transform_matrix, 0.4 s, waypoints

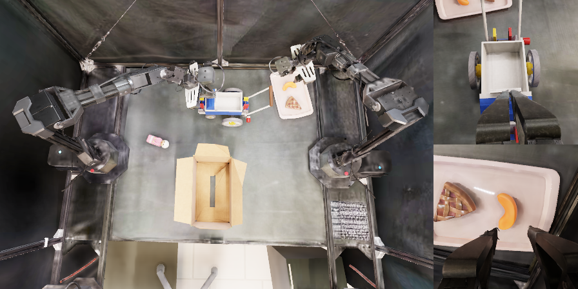R 338 -299 84, -4 7 -100, 95 31 -1, 31. L 213 22 172, -1 -70 -72, -100 1 1, 0. Camera -144 -1 987, 21 1 -98, 2 -100 -1
right matrix: -0.312 0.949 -0.038 0.338 0.947 0.314 0.070 -0.299 0.078 -0.014 -0.997 0.084; gripper: 0.031
left matrix: 0.002 -1.000 -0.012 0.213 -0.718 0.007 -0.696 0.022 0.696 0.010 -0.718 0.172; gripper: 0.000

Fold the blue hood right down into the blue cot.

right matrix: -0.304 0.952 -0.033 0.338 0.949 0.305 0.073 -0.300 0.079 -0.009 -0.997 0.089; gripper: 0.033
left matrix: -0.001 -1.000 -0.008 0.215 -0.715 0.006 -0.699 0.022 0.699 0.005 -0.715 0.173
